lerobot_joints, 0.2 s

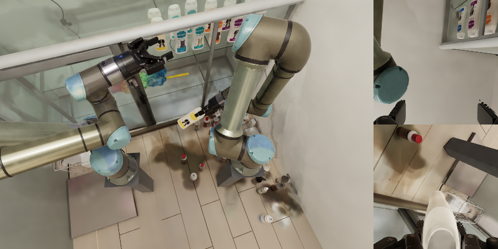R joints 70 -54 145 -158 -52 -69, 339 -105 581, -9 69 -72, -64 51 57, 40. L joints 25 -131 148 -198 -85 -4, 296 42 1169, 51 -86 0, 86 50 -9, 87. Camera -210 6 1642, 41 -3 -91, -7 -100 0
{"right_j1.pos": 70.5, "right_j2.pos": -54.2, "right_j3.pos": 144.5, "right_j4.pos": -158.0, "right_j5.pos": -51.8, "right_j6.pos": -68.6, "right_grip.pos": 46, "left_j1.pos": 24.7, "left_j2.pos": -130.5, "left_j3.pos": 147.6, "left_j4.pos": -197.8, "left_j5.pos": -84.9, "left_j6.pos": -4.3, "left_grip.pos": 100}

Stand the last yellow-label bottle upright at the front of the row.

{"right_j1.pos": 62.2, "right_j2.pos": -60.4, "right_j3.pos": 146.0, "right_j4.pos": -150.0, "right_j5.pos": -44.3, "right_j6.pos": -69.8, "right_grip.pos": 0, "left_j1.pos": 24.7, "left_j2.pos": -130.5, "left_j3.pos": 147.6, "left_j4.pos": -197.8, "left_j5.pos": -84.9, "left_j6.pos": -4.3, "left_grip.pos": 100}
